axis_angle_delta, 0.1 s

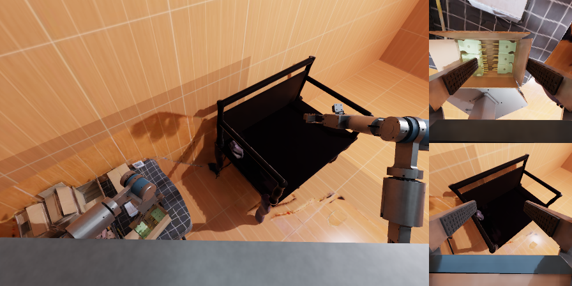R 639 -398 468, 76 1 -65, 0 -100 -1, 93. L 367 285 85, 0 -1 -100, 81 -59 1, 91. Base. Camera 53 1 1049, 61 1 -79, 1 -100 0

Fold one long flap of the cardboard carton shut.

right position: 0.0 0.0 0.0; rotation: 0.55 0.06 0.83 0.1
left position: -0.9 0.5 0.0; rotation: -0.25 -0.26 0.93 0.1; gripper: 9.3
base: 0.0 0.0 0.0
